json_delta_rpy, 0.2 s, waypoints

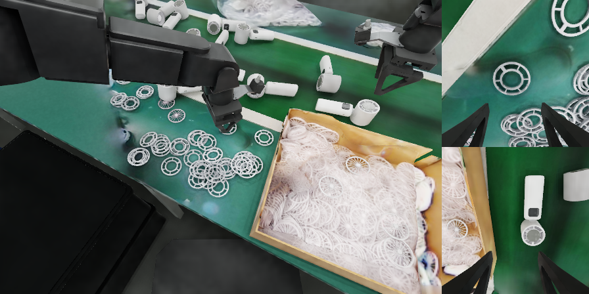R 564 -336 159, 0 -1 -100, 92 -39 0, 54. L 543 22 47, 0 -2 -100, -94 -35 1, 61. Base. Camera 217 26 467, 50 0 -86, 0 -100 0

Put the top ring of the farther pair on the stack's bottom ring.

{"right": {"position": {"x": 0.2, "y": 0.1, "z": 0.0}, "rotation": {"roll": -0.1, "pitch": 0.0, "yaw": 0.1}, "grip": 0.55}, "left": {"position": {"x": -15.9, "y": 30.2, "z": -2.8}, "rotation": {"roll": 0.6, "pitch": 0.7, "yaw": -4.9}, "grip": 0.64}}
